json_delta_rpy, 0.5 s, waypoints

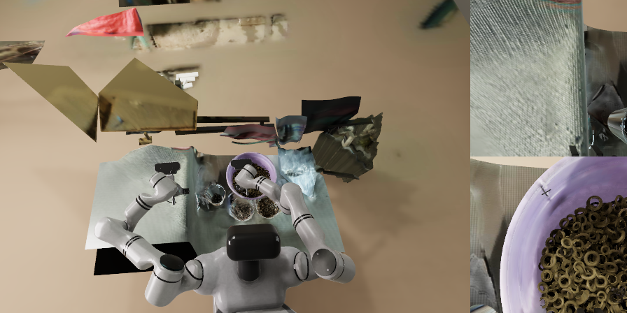R 386 -25 65, 11 1 -99, 5 -100 0, 15. L 336 268 235, 18 1 -98, 1 -100 -1, 21. Camera 12 29 1360, 40 -1 -92, -6 -100 -1

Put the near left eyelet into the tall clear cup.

{"right": {"position": {"x": -7.2, "y": 15.8, "z": 97.9}, "rotation": {"roll": 0.2, "pitch": -1.6, "yaw": 5.7}, "grip": 0.00}, "left": {"rotation": {"roll": 0.1, "pitch": 0.0, "yaw": 0.0}, "grip": 0.33}}
